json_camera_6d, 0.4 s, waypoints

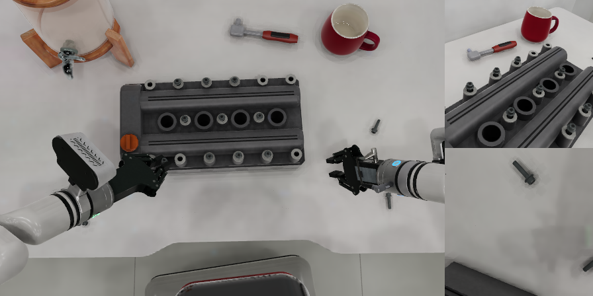R 218 37 905, -43 -6 90, 24 95 18, 22. L -110 29 846, 58 -29 76, 71 64 -30, 12. Camera 972, 0 -20 -98
{"right": {"position": [0.218, 0.037, 0.905], "rotation": [0.869, -0.295, 0.398, 0.240, 0.954, 0.182], "gripper": 0.022}, "left": {"position": [-0.110, 0.029, 0.846], "rotation": [0.402, -0.708, -0.581, 0.706, 0.643, -0.295], "gripper": 0.012}}

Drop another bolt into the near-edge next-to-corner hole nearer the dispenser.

{"right": {"position": [0.226, 0.042, 0.925], "rotation": [0.924, 0.010, 0.383, -0.010, 1.000, -0.002], "gripper": 0.023}, "left": {"position": [-0.094, 0.019, 0.853], "rotation": [0.310, -0.647, -0.696, 0.728, 0.633, -0.264], "gripper": 0.000}}
